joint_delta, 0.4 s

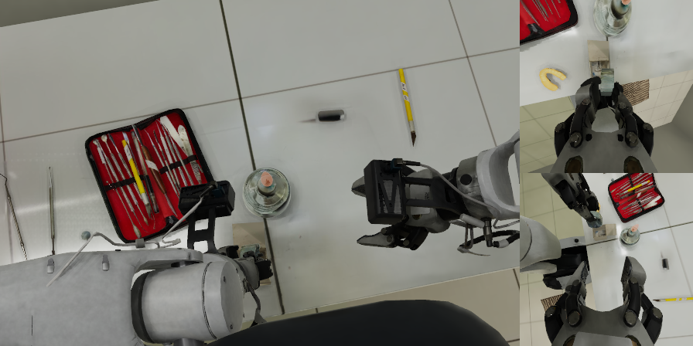R joints -35 -7 34 -124 -7 -39 42, 313 -154 198, 8 75 -65, 98 -18 -9, 62. L joints -11 -60 19 -127 -82 57 17, 290 6 125, 24 -28 -93, -9 -96 26, 18. Camera 184 10 967, 27 -5 -96, -20 -98 0

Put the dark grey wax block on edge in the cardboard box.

R506506503498514503517501 L440377552516297504696485
